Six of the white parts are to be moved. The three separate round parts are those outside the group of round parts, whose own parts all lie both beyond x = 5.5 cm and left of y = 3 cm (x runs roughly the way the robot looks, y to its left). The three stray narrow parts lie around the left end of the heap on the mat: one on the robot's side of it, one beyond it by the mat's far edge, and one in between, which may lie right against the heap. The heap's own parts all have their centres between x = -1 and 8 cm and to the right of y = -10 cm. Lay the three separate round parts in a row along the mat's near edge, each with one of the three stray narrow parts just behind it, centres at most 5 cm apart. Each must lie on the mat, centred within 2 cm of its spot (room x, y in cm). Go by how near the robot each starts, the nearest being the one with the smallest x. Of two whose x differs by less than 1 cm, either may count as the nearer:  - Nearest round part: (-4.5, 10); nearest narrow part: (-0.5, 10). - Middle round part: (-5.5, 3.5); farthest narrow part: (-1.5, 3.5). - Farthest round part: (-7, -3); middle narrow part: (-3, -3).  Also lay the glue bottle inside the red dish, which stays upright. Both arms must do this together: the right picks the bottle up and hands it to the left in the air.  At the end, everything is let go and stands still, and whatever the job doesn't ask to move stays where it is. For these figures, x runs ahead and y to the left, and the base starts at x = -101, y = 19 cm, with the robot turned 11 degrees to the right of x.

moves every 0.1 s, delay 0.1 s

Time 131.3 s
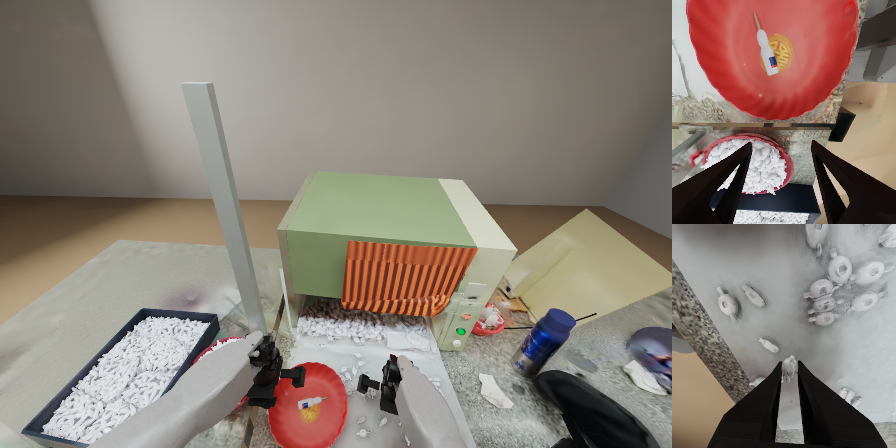C532 R544718329499600500524500597019e572657225 L456692330499600500498500400070e393629242 E500531

R495497470500486499490
R500498483500492500490
R500503487500494500490
R499507488500494499490
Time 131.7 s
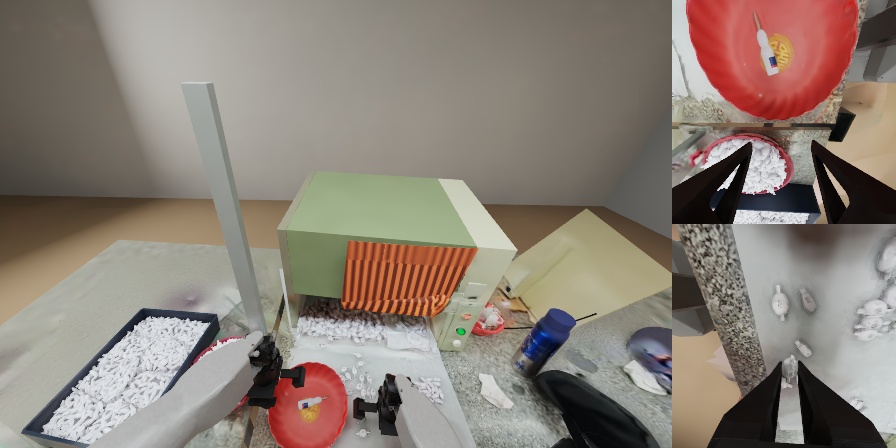C532 R541718319499600499507501600019e577657217 L456692330499600500498500400070e393629242 E500531

R499506490500495499490e512498496
R500508493e510498499
R504508499
R505508502
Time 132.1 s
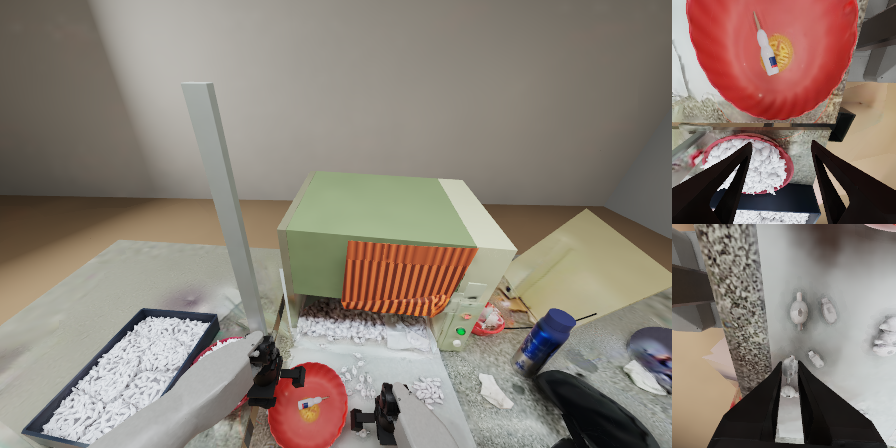C532 R539721315499600499501501600019e579657216 L456692330499600500498500400070e393629242 E500531

R503507501
R501505501
R501505501
R500505501e504498503
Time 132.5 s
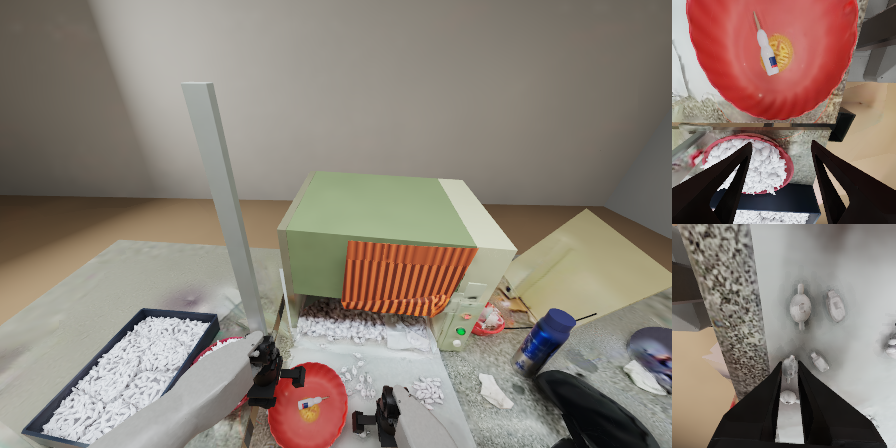C532 R540725315500600499501501600019e580657216 L456692330499600500498500400070e393629242 E500531

R500504501e505498503
R502500502500500500514
R503499503501501499509
R503498503501501499506
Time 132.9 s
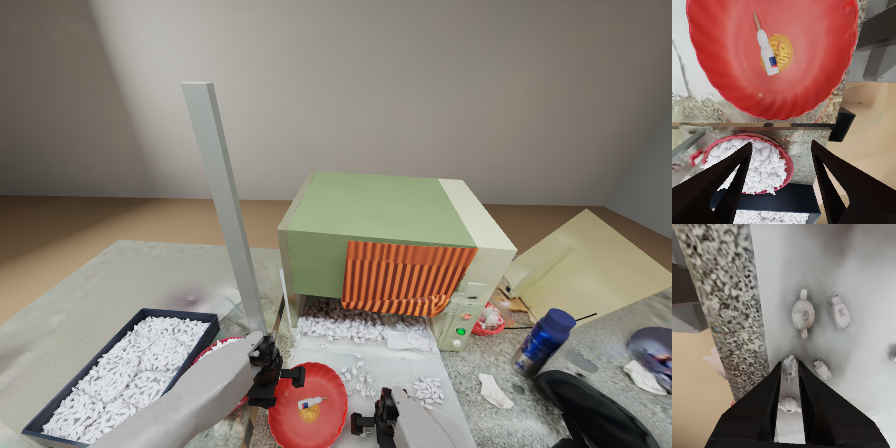C532 R539726315499600498501502600024e580657216 L456692330499600500498500400070e393629242 E500531

R503498502
R503499501
R503499501
R502498501
R502498501
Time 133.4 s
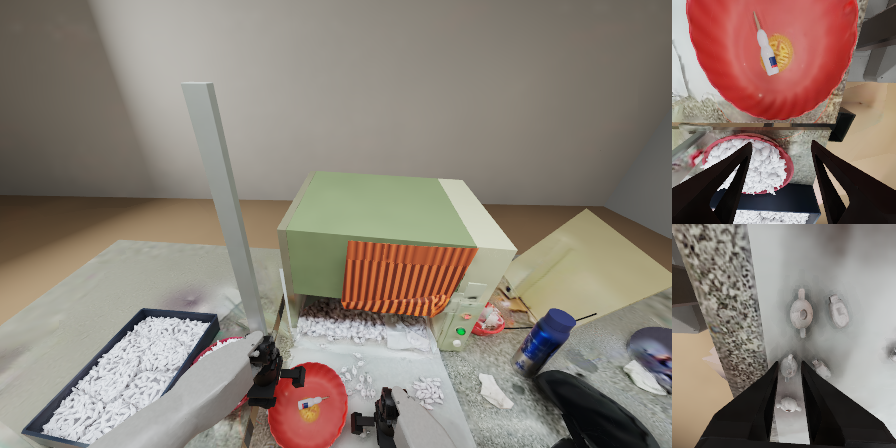C532 R539726315499600499502501600027e580657216 L456692330499600500498500400070e393629242 E500531

R501499501
hold
hold
R500498501
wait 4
R501484499
R501470499
R514460501500498501500
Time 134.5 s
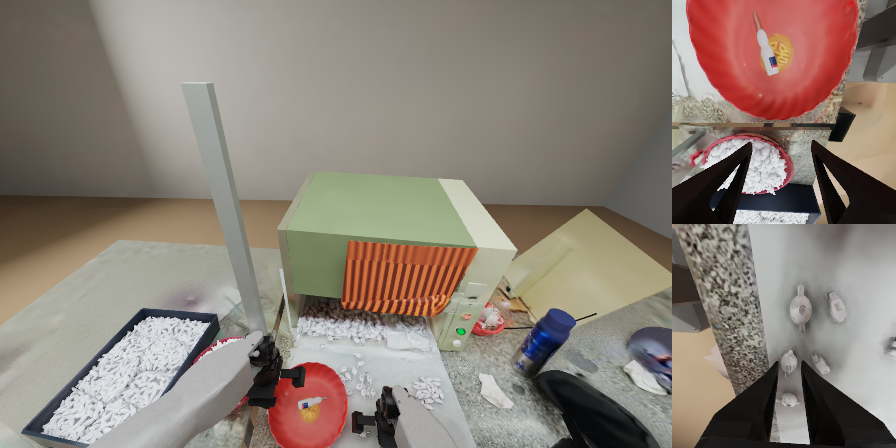C532 R540723315500600498502502600027e582657217 L456692330499600500498500400070e393629242 E500531

R527458502501497500500
R538471502501497500500e542490502
R539484500500496500500e544488502
R539492498499496499500
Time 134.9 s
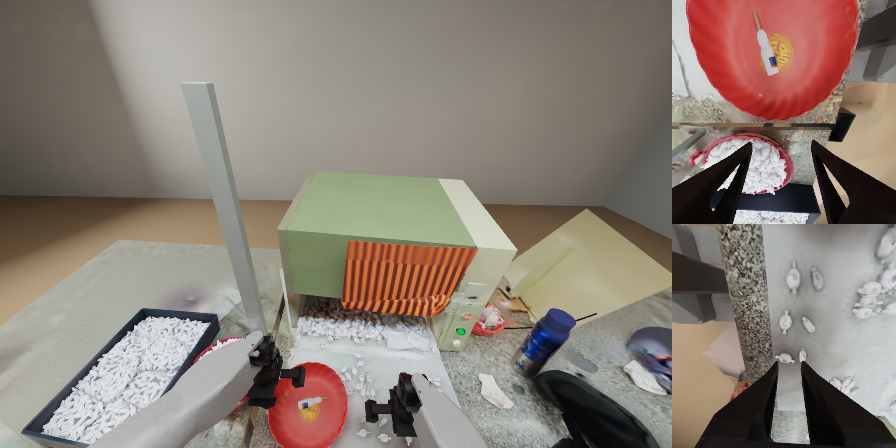C532 R550709317498600499499501600027e592655217 L456692330499600500498500400070e393629242 E500531

R538491499500496499540
R535490498500496500540
R534491496499496500529e537485499
R536492497499497499510e541482500
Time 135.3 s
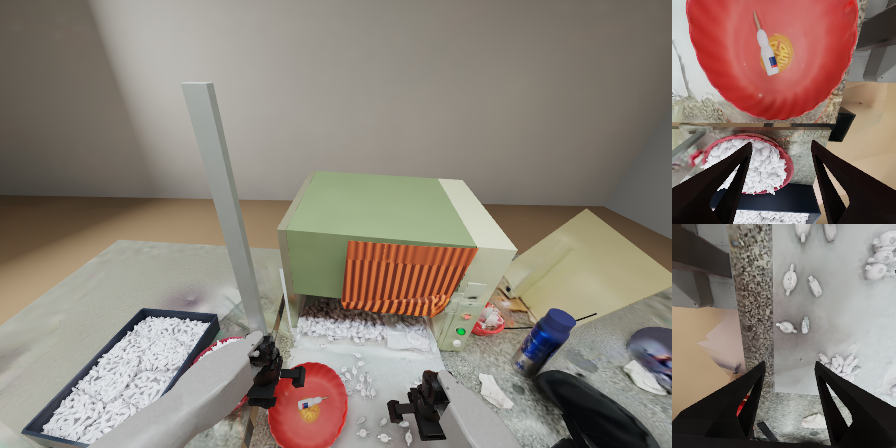C532 R564706316499600499494501600063e604651216 L456692330499600500498500400070e393629242 E500531

R541490499500496498500
R538489501501496499500
R532490499500497500500
R526494496499497500500e530482499
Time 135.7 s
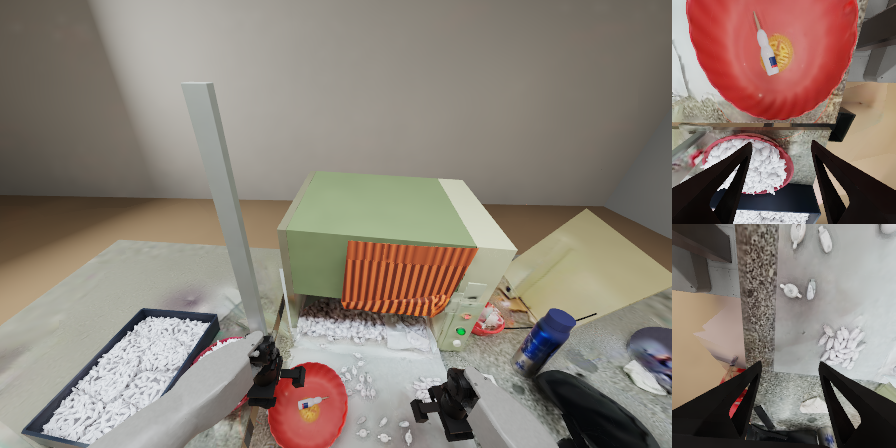C532 R579703317500600500490500599069e617645216 L456692330499600500498500400070e393629242 E500531

R520496496499497500500e530481501
R521495498
R517493502501499500500
R509495500
